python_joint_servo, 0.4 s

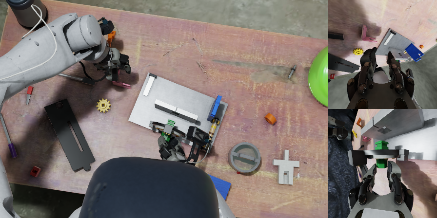R joints -108 -71 54 -112 -29 26 9, 275 -4 77, 64 47 -60, -17 -68 -71, 30. L joints 3 -59 23 -65 -54 27 -47, 458 149 123, -8 -37 -92, 31 -89 33, 27. Camera 181 -15 1303, 15 2 -99, 15 -99 0
right.servo_j([-1.883, -1.238, 0.947, -1.946, -0.509, 0.454, 0.149])
right.gripper.move(0.030)
left.servo_j([0.044, -1.030, 0.398, -1.134, -0.949, 0.473, -0.818])
left.gripper.move(0.027)

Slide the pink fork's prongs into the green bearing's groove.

right.servo_j([-1.885, -1.238, 0.947, -1.945, -0.509, 0.454, 0.149])
right.gripper.move(0.000)
left.servo_j([0.018, -1.088, 0.496, -1.181, -0.772, 0.458, -0.714])
left.gripper.move(0.026)
